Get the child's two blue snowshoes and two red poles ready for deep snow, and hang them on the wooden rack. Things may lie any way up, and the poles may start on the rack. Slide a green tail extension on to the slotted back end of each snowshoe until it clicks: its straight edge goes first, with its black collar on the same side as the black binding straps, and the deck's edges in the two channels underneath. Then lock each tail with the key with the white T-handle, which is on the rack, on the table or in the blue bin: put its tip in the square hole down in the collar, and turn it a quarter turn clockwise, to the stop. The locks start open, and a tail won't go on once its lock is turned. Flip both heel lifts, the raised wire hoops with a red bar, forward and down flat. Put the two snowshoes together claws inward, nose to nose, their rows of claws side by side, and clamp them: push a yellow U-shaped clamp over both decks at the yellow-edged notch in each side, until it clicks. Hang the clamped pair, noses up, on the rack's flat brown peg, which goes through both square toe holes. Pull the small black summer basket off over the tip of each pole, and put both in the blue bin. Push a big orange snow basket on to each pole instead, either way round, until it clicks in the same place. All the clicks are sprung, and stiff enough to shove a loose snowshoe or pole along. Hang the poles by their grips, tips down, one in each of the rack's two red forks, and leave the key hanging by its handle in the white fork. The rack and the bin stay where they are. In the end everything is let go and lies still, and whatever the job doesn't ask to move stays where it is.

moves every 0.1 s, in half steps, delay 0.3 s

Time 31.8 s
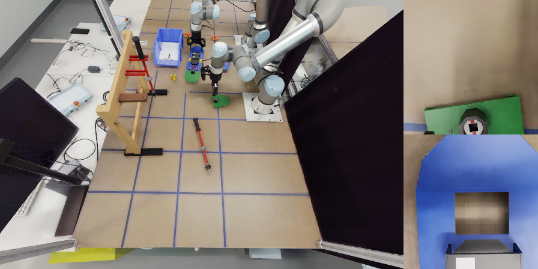C562 R491710555500600500599500488087 L524704440499600502493498600088

L508502494
L506500498
hold
hold
hold
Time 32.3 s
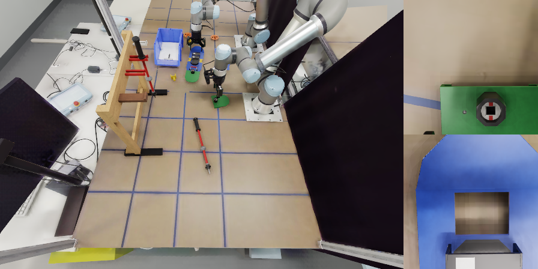C562 R491710555500600500599500488087 L528705437500600500481500598088

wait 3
R525494492
R587478474496496502500
R674462454494492501500
R757456440490486502500
R723464452492488501500
R756476458489486500500
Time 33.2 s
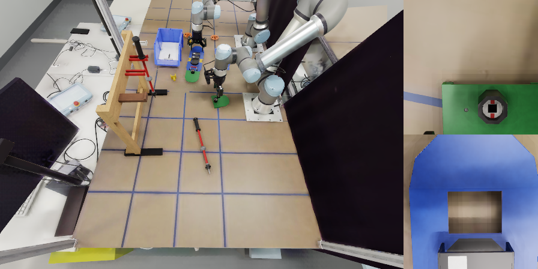C562 R495709554500600500599500488087 L529705437500600500481500598088

R751492471489488500500
R721500482491488499500
R661504490494492501500
R601506496496494500500
R554504499
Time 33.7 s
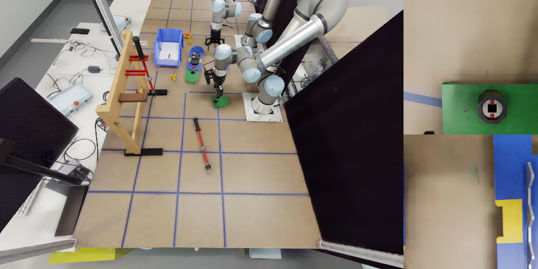C562 R531704547500600495600500495087 L529705437500600500481500598088

R526502500
R513502499
R506502499
hold
hold
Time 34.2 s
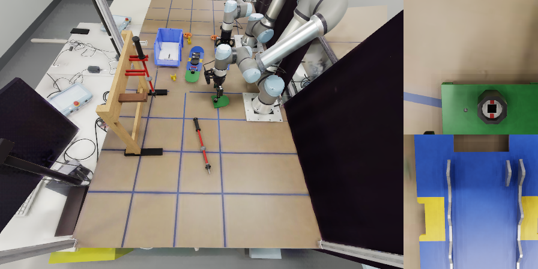C562 R546705546500600493600500498087 L528705437500600500481500598088

hold
hold
hold
R497510499 L500510500500500500472
R497522499 L500520500500500500472
R497534499 L500528500502500499472
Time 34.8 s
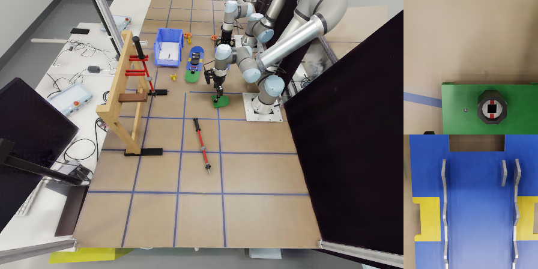C562 R547705546500600492600500498087 L528705437500600500481500598088

R499544498 L502536499
R499548498 L504540498502500499480
R499550498502502499500 L504540498500500500494
R499550498 L504542498
R499548498 L504540500
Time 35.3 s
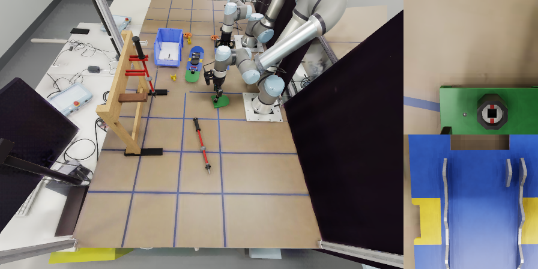C562 R547708545500600492600500498087 L528708437500600500481500598063

R500538500 L504542500
R500530500 L504544500
R500522500 L503548501
R500518500 L503550501
R501514502 L503546501
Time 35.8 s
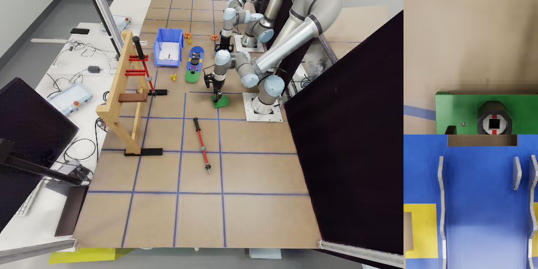C562 R547715545500600493600500498087 L528714437500600500481500598060

R501510502 L503540501
R501506502 L504534500
R501504502 L504524500
L504516500
R501502502500500500460 L502510499502498499460
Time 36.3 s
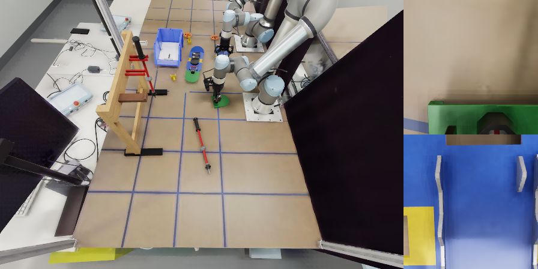C562 R547718545500600493600500497087 L528720437500600500481500598060

R500500500500500500460 L502506499502498499460
R500500500500500500460 L502504499502498499460
hold
R500500500500500500460 L500500500500500500460
R500500500500500500460 L500498500500500500462
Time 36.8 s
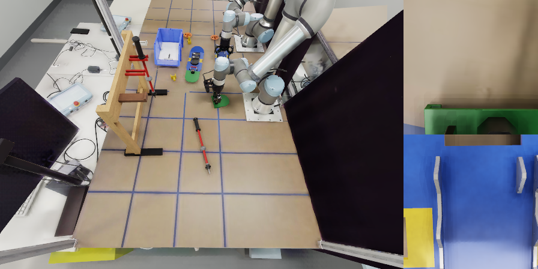C562 R547718545500600493600500497080 L528723437500600500481500598057

R500500500500500500460 L500498500500500500470
R500500500500500500460 L500498500500500500471
L500498500500500500470
hold
hold
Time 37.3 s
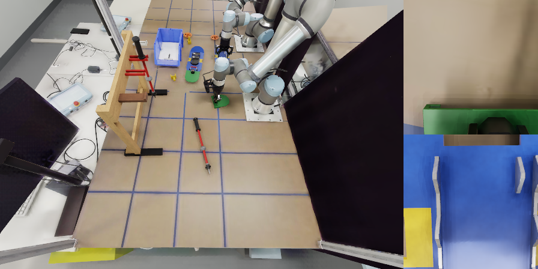C562 R547718545500600493600500497069 L529723437500600501480499598030

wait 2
R500496500 L498488501
R500492500 L500476500
R500488500 L500464500
R498484501 L500458500
R496482500 L500454500
R496480500 L500452500
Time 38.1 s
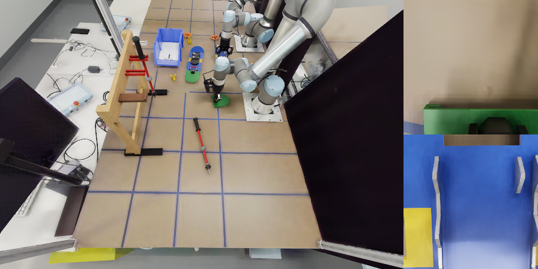C562 R547718545500600493600500497069 L529722437500600501480499598030

R496482500 L500456500
R493476499 L501466502
R488470498 L501478502
R487466499 L501488502
R486464497 L501494502
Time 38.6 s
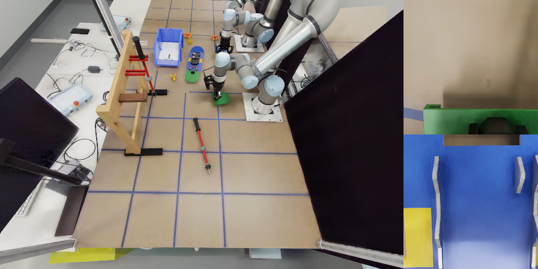C562 R547716545500600493600499497069 L529715437500600501480499598030

R487470499
R487472499
R488474498
R488474498
R488474498
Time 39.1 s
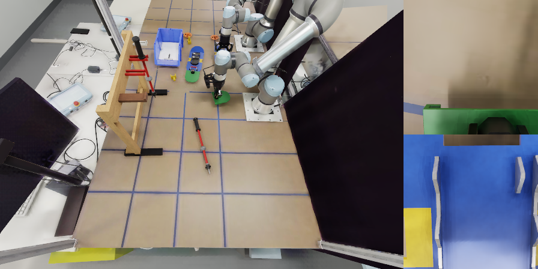C562 R545712545500600493600499497069 L529713437500600501480499598030

R488476498
R488478498
R491480499
R491482499
R493484499
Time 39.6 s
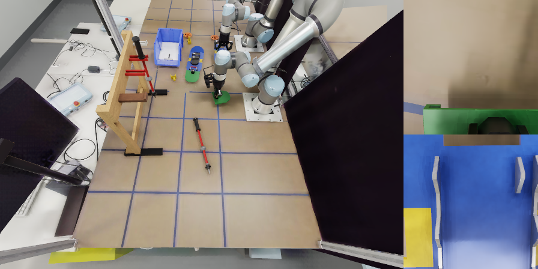C562 R544708545500600493600499497069 L529713437500600501480499598030

R493484499
R493486499
R493486499
R493488499
R493488499
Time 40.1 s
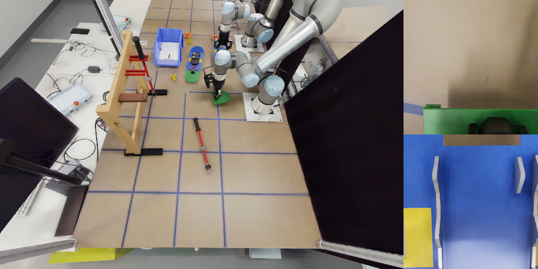C562 R543706545500600493600499497069 L528713437500600501480499598030

R495488498
R496488500
R496488500
R496488500
R495488498
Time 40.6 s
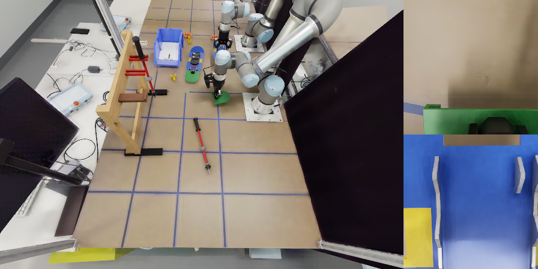C562 R542705545500600493600499497069 L529713437500600501480499598030

R495488498
R493490499
R495490498
R496492500
R497494499
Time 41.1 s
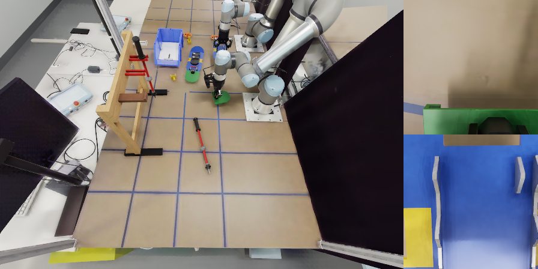C562 R542704545500600493600499497069 L529713437500600501480499598030

R497494499
R497496499
R497496499
hold
hold
hold
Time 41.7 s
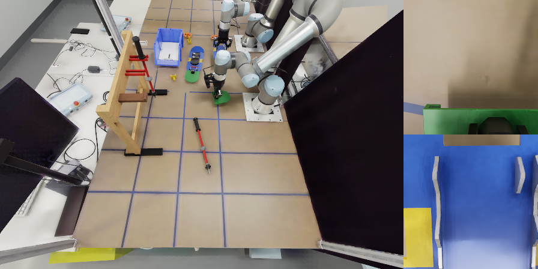C562 R541703545500600493600500497069 L529713437500600501480499598030

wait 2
R501502502
R501504508500504496490
R504506514502506490490
R506510524503512481490
R508512534503516472490
R512512543502522464490
R516510552503528457490
R521506559502532449490
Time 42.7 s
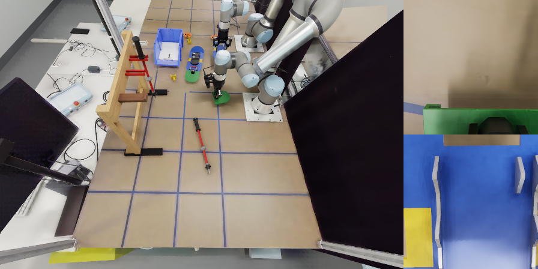C562 R541703547503600493600496495069 L529713437500600501480499598030

R525500563500538444490
R530492565499542437490
R532480565497546432490
R536466563495550428490
R537450560491554423490
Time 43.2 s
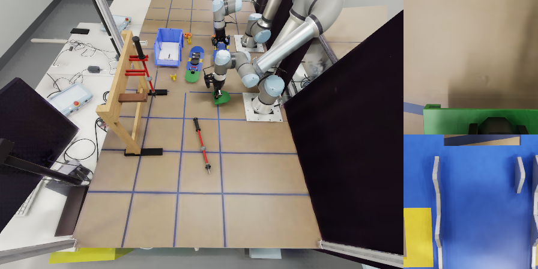C562 R544704555525596493595474481069 L529713437500600501480499598030

R535434557488558420490
R531416552485562419490
R523400549482564418490
R513382545480566417490
R501368543477568416490
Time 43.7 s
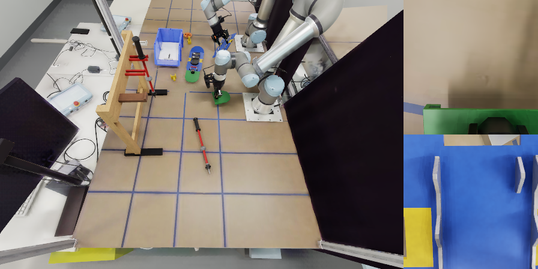C562 R549699564556580479570441460069 L529713437500600501480499598030

R488356542475568415490
R476346545471568417490
R462338549470568419490
R449334554469566422490
R437332562468566425490
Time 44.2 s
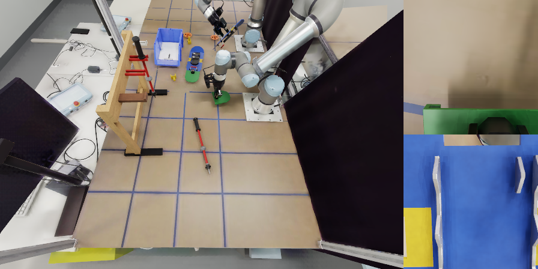C562 R551682571571548449522415452069 L529713437500600501480499598030

R430334569465562428490
R424340576465560433490
R420348582464556437490
R420358587467552442490
R422370588469546448490
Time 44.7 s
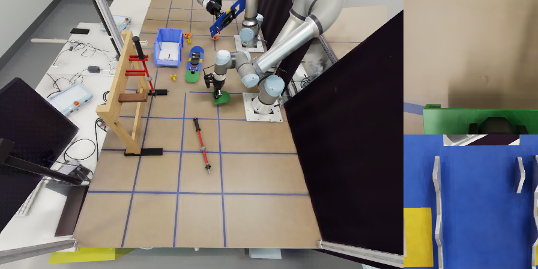C562 R544657579560509421472410468069 L529713437500600501480499598030

R429384587471542454490
R437400581474536459490
R446416573477530466490
R457434562482524473490
R470452546485516480490
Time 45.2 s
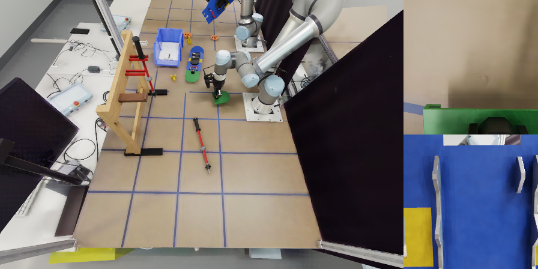C562 R532636592536480409441419494069 L529713437500600501480499598030

R480470530491510489490
R488484518495506493490
R493492509
R497496503
hold
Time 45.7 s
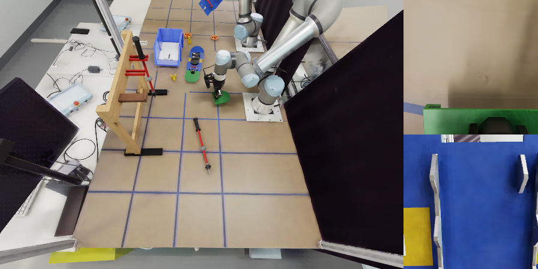C562 R526627600521468408431428509069 L529713437500600501480499598030

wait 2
L491498504501504502490
L463490520502516510490
L423476548504534520490
L374456587508556534490
L331434633512580547490
L299412686515602561490
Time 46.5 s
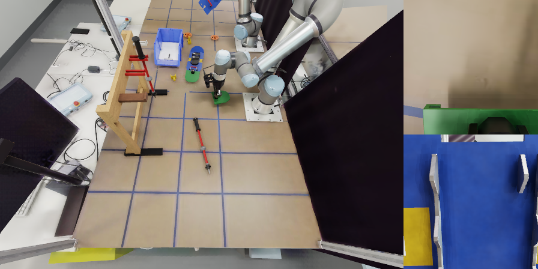C562 R526626601520468408431429510069 L527712438499600501482499598030

L337426659513584551490
L331408705513598560490
L382430657509572546490
L374408713512592558490
L375384771513610571490
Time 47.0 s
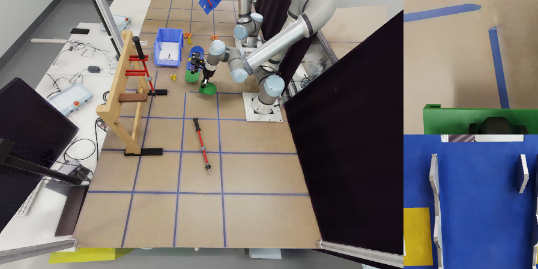C562 R526626601520468408431429510069 L503703457477597512523494597030

L403402731510592559490
L416380786512608573490
L449410716508580555490
L469390768509596568490
L485418704507572551490
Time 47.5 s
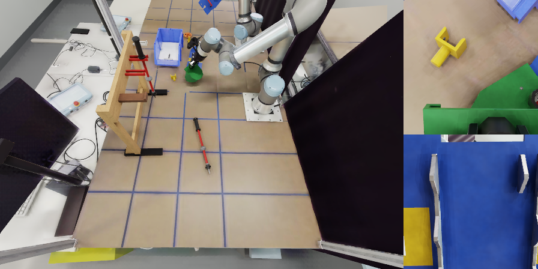C562 R526626601520468408431429510069 L484689489460585533566503575030

L507396756511588567490
L514422694509566551490
L539404738512580564490
L571396761514588572490
L565416712511572561490
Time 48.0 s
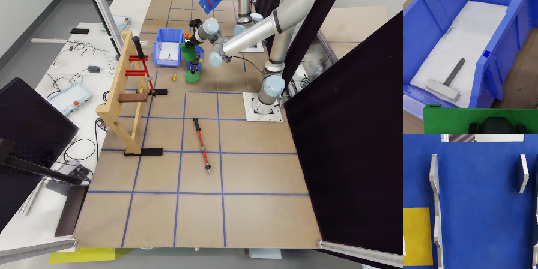C562 R526626601520468408431429510069 L478674525455569556588525540030

L588414719513576566490
L597420702514570564490
L600428683514564559490
L588444645512552547490
L564462599509536531490
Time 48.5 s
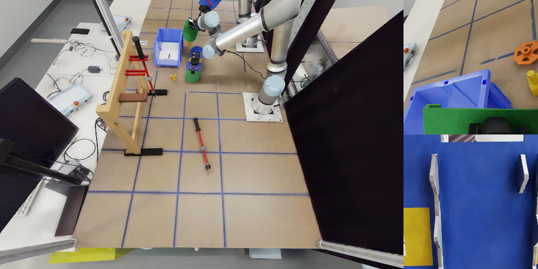C562 R526626601520468408431429510069 L486660559462551577584553506030

L540478559506522519490
L522490532502512510490
L513496514502506504490
L508500508
L504500505
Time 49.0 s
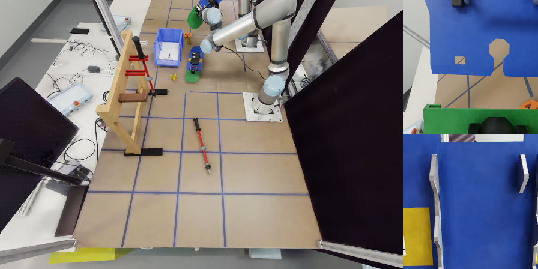C562 R526626601520468408431429510069 L497652578472539588570571491030

hold
hold
hold
hold
hold
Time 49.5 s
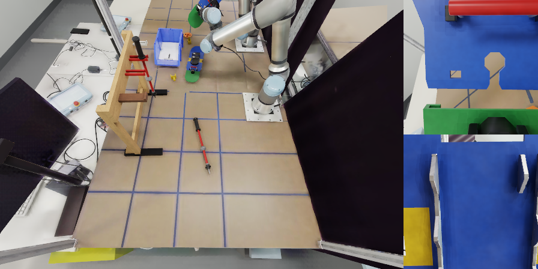C562 R526626601520468408431429510069 L498651580474538589569572490030

L501498497
L504494498498498501490
L506490498
L508486499496496502490
L513482501
L518482506
L518482507
L520482511
L523478514
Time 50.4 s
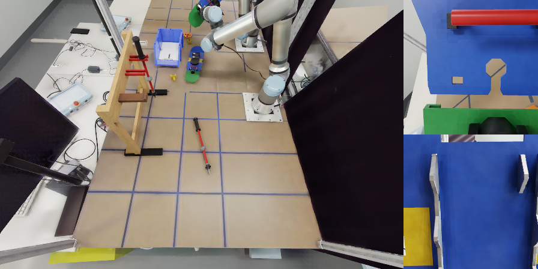C562 R526626601520468408431429510069 L499650580473539588569572490030

L527476517
L530472520
L533470521
L527474517
L523478514
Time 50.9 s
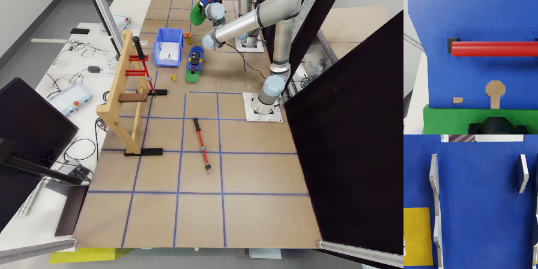C562 R526626601520468408431429510069 L502648582472539588569572490030

L518482512
L517484510
L515484511
L514486507
L509490507
